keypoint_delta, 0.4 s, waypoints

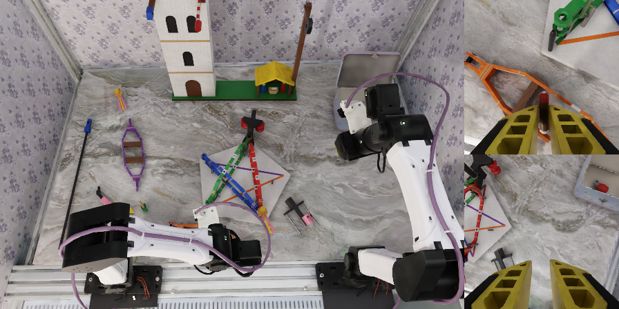R 274 737 430, -12 91 40, 95 0 30, 18. L -77 919 257, -15 85 51, 96 0 27, 9. Camera 953, -2 87 49, 100 2 0

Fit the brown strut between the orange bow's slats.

R500500501504500499495500497 L498499497520501496535501509
